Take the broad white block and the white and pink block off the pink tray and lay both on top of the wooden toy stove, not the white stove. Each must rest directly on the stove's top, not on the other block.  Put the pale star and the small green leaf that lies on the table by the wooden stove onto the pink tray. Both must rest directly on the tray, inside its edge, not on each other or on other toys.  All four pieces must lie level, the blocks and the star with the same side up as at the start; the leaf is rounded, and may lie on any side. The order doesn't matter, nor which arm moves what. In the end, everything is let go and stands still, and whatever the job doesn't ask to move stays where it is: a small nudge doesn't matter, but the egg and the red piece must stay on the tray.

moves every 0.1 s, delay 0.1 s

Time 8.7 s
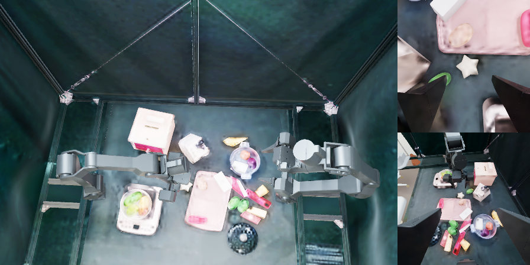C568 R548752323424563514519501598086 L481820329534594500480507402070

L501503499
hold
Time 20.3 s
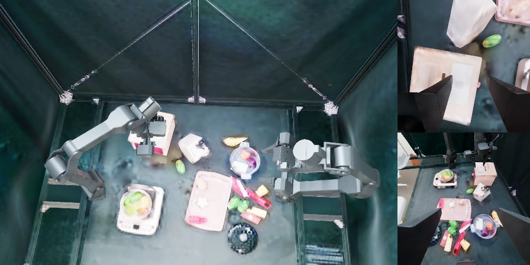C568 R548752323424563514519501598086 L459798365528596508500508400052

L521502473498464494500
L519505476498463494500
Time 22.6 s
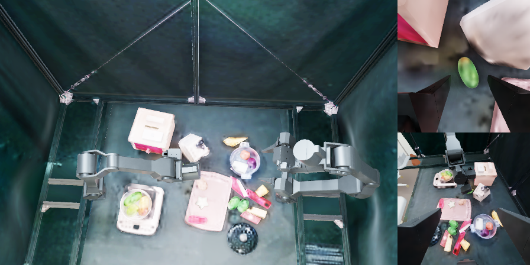C568 R548752323424563514519501598086 L479827346510591540600491497057

L501516505
L501510503
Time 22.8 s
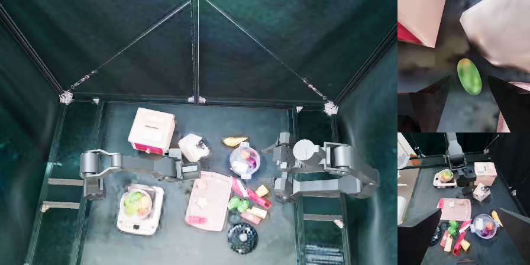C568 R548752323424563514519501598086 L479831347510591540600491497057

L501507503
L500504501500500500460
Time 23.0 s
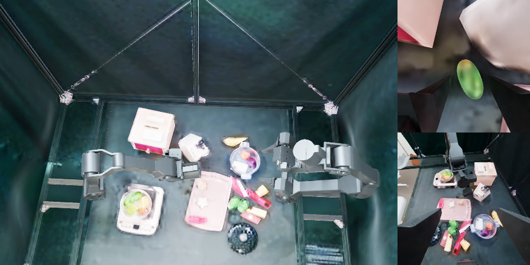C568 R548752323424563514519501598086 L479833348510591540600491497057

L499502501500499500460
L499501500500499500474
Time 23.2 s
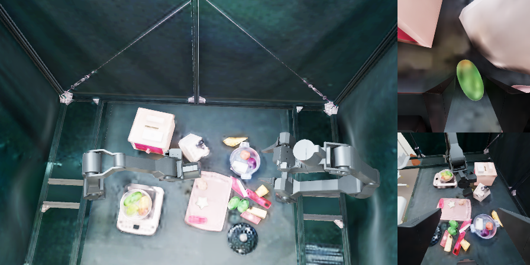C568 R548752323424563514519501598086 L479834348510591539599491497037

L500500500501500500487
L500500500500500500487
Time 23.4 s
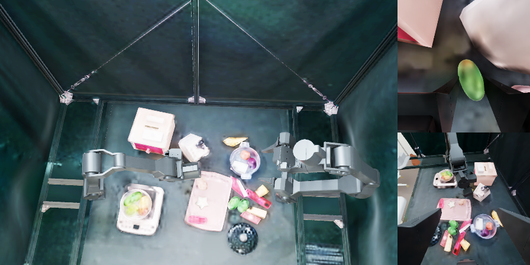C568 R548752323424563514519501598086 L479834348510591540600491497031

L500500500500500500487
hold
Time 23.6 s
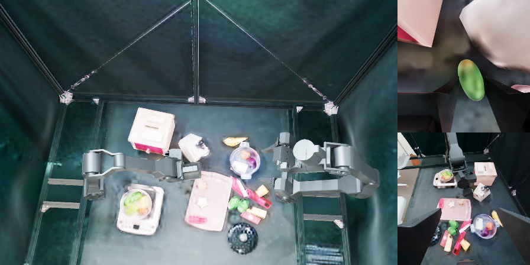C568 R548752323424563514519501598086 L479834348510591540600491497031

hold
hold
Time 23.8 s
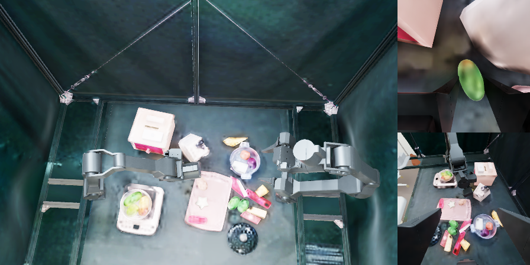C568 R548752323424563514519501598086 L479834348510591540600491497031

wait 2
L500493497
L500486495
L507474487500504500490
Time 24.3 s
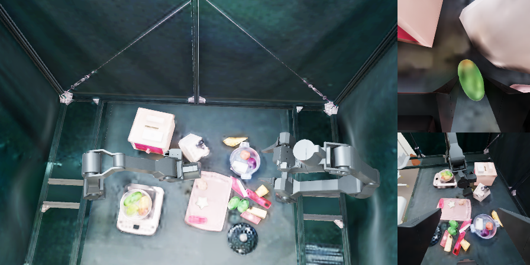C568 R548752323424563514519501598086 L479832347510591540600491497031

L513468480500507500490
L527468470500513499490
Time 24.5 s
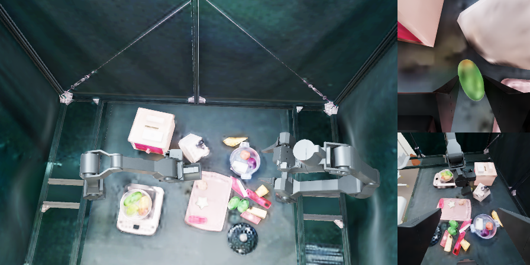C568 R548752323424563514519501598086 L481827345511591539599491494031

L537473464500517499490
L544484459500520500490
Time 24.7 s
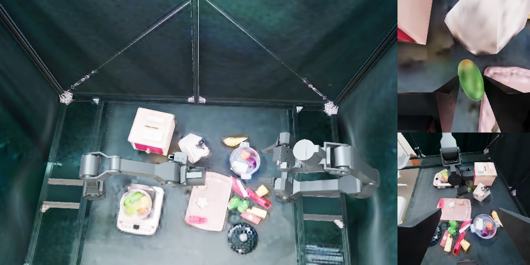C568 R548752323424563514519501598086 L487821338515591538598490485022

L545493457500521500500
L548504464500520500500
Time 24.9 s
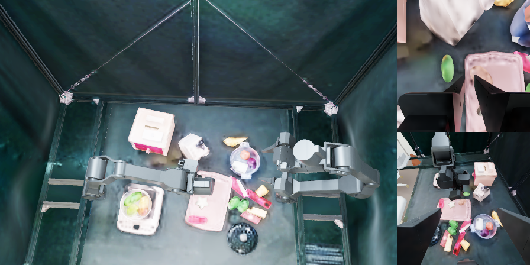C568 R548752323424563514519501598086 L496818330520591536595490471016

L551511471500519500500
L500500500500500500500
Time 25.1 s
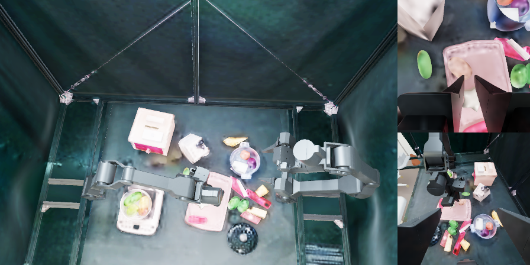C568 R548752323424563514519501598086 L506820323525591532590490458015

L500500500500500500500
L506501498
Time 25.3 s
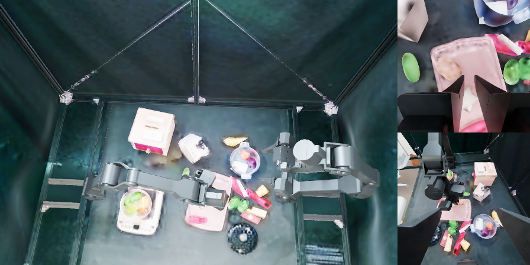C568 R548752323424563514519501598086 L505820324524591533591491460015

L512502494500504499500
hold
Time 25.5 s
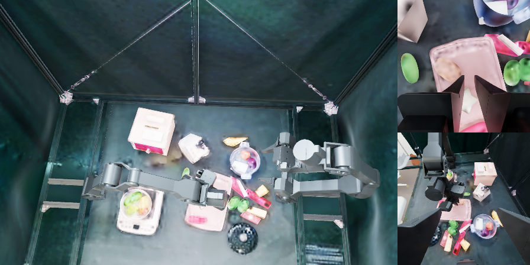C568 R548752323424563514519501598086 L508821322526591531588491454015

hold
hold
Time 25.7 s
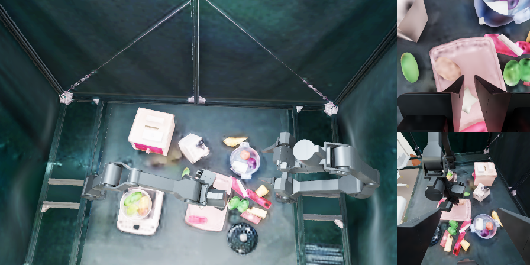C568 R548752323424563514519501598086 L508821322526591531589490454015

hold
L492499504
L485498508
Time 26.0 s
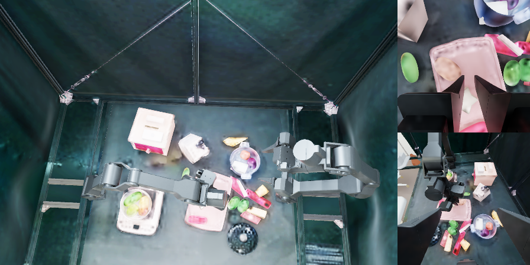C568 R548752323424563514519501598086 L508821322526591531589490455015

L470501517501499502517
L460503523501499503517
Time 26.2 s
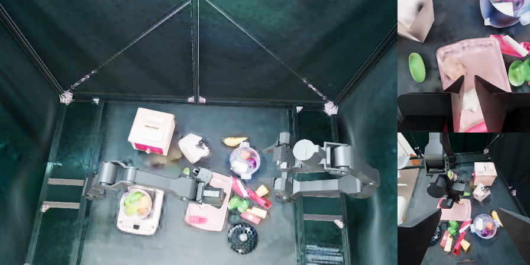C568 R548752323424563514519501598086 L502820325525591532589491455026

L454505526501498503523
L454504526501498503513
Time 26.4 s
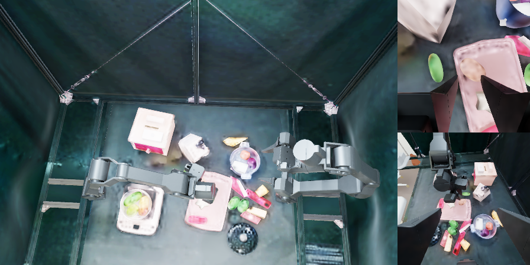C568 R548752323424563514519501598086 L495821329523592533590493456038

L467505519501499502508
L481506512
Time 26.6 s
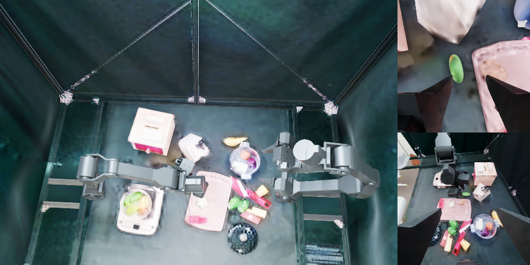C568 R548752323424563514519501598086 L487822334521592534590495457049

L492504505
L498501502
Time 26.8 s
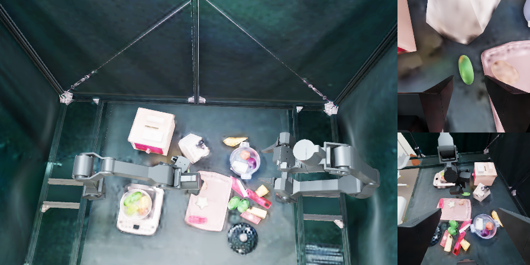C568 R548752323424563514519501598086 L484823336521592534590495457047

hold
hold
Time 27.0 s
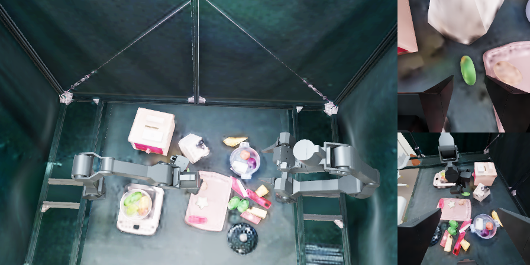C568 R548752323424563514519501598086 L483823336521592534590495457047

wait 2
L502506501499498499500
L503511502499496499500
L503518505497492499500
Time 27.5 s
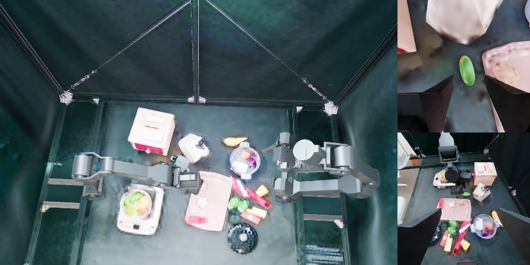C568 R548752323424563514519501598086 L484824336521592533591494458047

L503521506494488499500
L503519505494489499500
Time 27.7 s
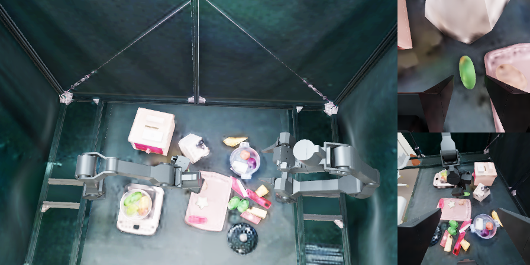C568 R548752323424563514519501598086 L485828337520592533593493464047

L502516503496491499500
L501512502498495499500
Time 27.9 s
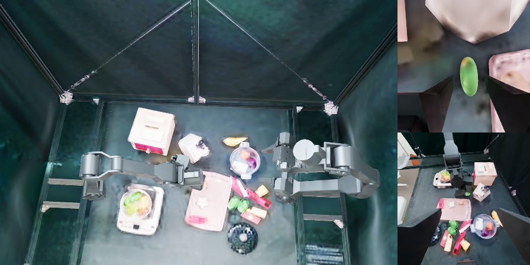C568 R548752323424563514519501598086 L485831338518594530595491472047

L500509502
L500505501500500500465
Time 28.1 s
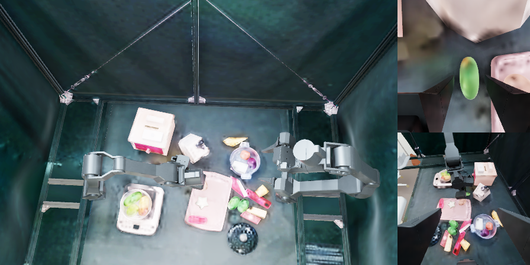C568 R548752323424563514519501598086 L485833339518594530596490475047

L500502500500500501465
L500501500500500501478
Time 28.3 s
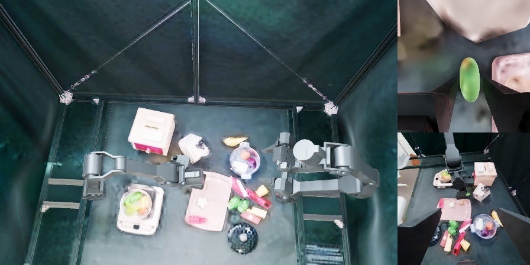C568 R548752323424563514519501598086 L485834339518594530596490475028

L499500500500500500492
L499500500500500500492
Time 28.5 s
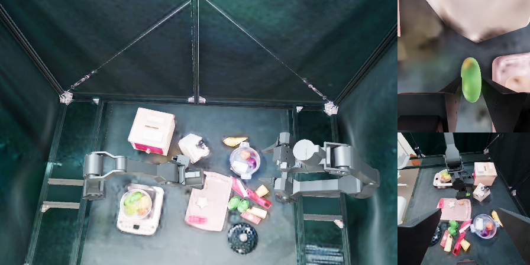C568 R548752323424563514519501598086 L485834339517594530596490475022

L499500500500500500492
L500500500
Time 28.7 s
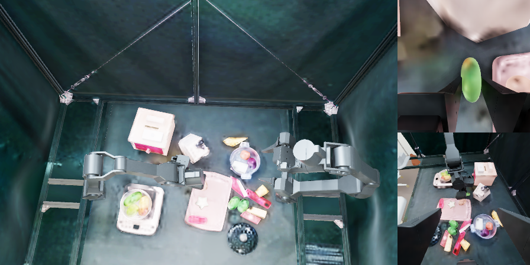C568 R548752323424563514519501598086 L485834339518594530596490475022

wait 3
L501493498
L501486495
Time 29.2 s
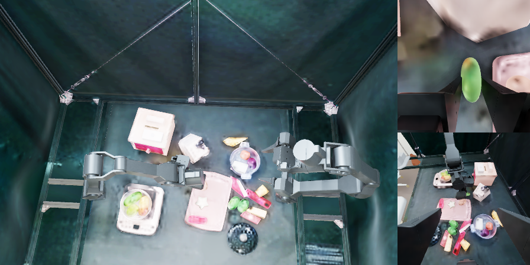C568 R548752323424563514519501598086 L485834339518594530596490475022

L511474487
L520466481
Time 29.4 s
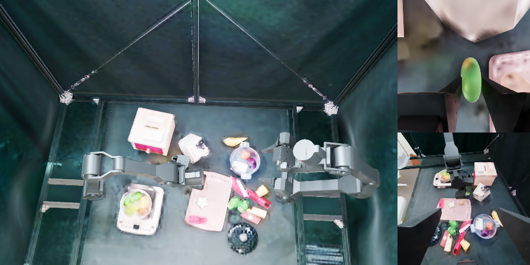C568 R548752323424563514519501598086 L486831338518594530596490474022

L532467472
L539473467
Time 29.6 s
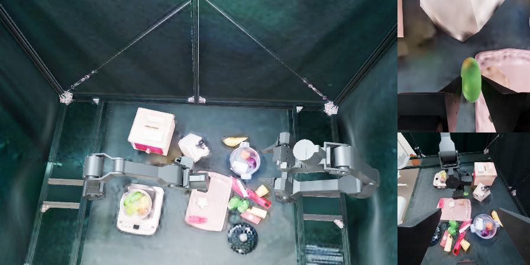C568 R548752323424563514519501598086 L491824333518594530596490474022

L547490465
L550504467499500500490
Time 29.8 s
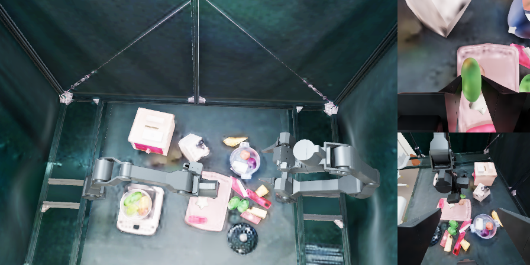C568 R548752323424563514519501598086 L500820326518594530596490474022

L543517480
L533522491
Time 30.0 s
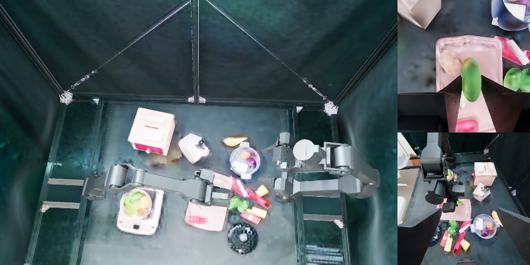C568 R548752323424563514519501598086 L509822320518594530596490474022

L518522499
L508519500
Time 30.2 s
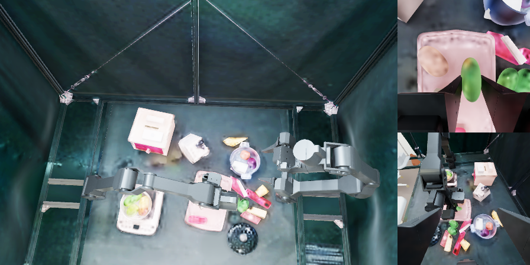C568 R548752323424563514519501598086 L515827319517594530596490475022

L503513501
L501510500
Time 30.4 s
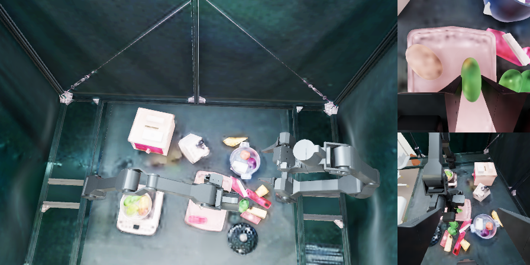C568 R548752323424563514519501598086 L516830319517594530596490475022

L500505499
hold
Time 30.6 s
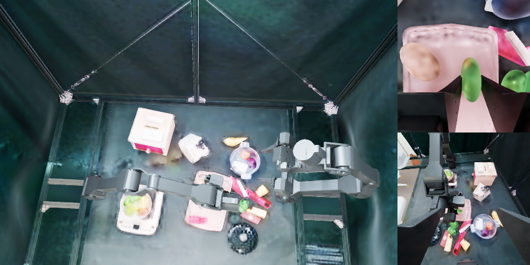C568 R548752323424563514519501598086 L516832319517594530596490475022

hold
hold
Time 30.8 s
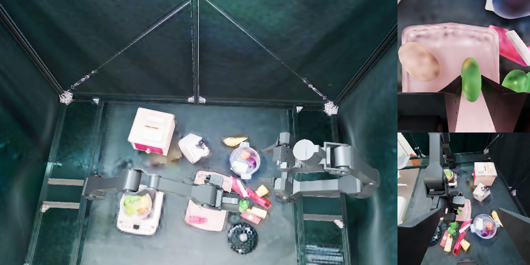C568 R548752323424563514519501598086 L516832319517594530596490475022

L500500500500500499521
L500500500500501500521
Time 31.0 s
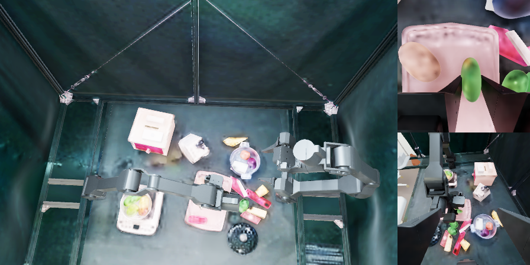C568 R548752323424563514519501598086 L516832319517594530596490475024

L500499500500500500515
hold
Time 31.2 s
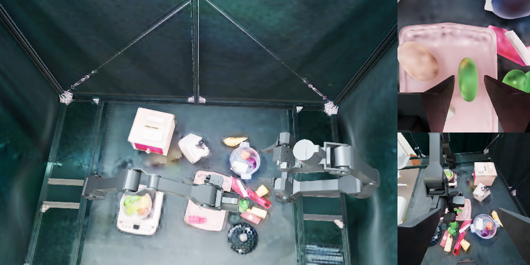C568 R548752323424563514519501598086 L516832319518594530596490474044

L500491500
L499482500
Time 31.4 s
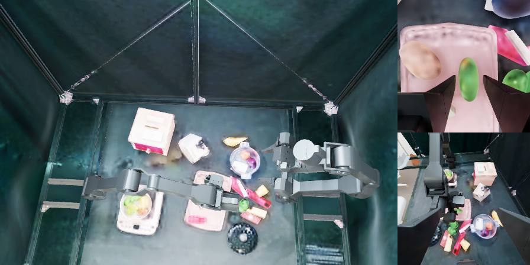C568 R548752323424563514519501598086 L516831319518594530596490474042

L497468501
L493459501
